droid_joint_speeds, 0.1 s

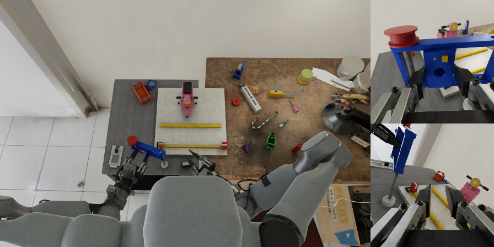R joints -166 -50 57 123 20 17 75, 338 5 137, 73 68 -9, 64 -63 44, 26. L joints -16 -9 122 -134 -36 -35 -53, 347 191 147, 90 -33 -28, -34 -94 0, 40. Camera -7 4 1229, 40 2 -91, 1 -100 -1

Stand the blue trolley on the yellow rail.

[0.00, 0.00, 0.00, 0.00, 0.00, 0.00, 0.00, 0.74, 0.39, 0.01, -0.39, 0.06, 0.00, 0.02, 0.06, 1.00]
